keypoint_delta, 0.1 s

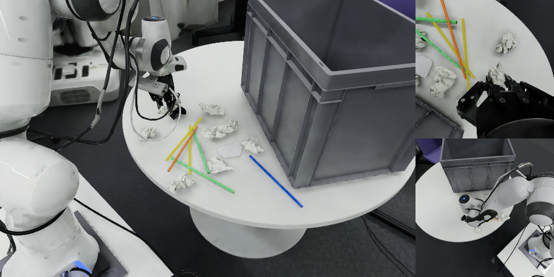R -166 692 903, 1 100 0, -88 0 48, 34. Camera 773, -1 68 73, 100 1 0

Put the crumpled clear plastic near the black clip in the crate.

R500498499469501517529500484
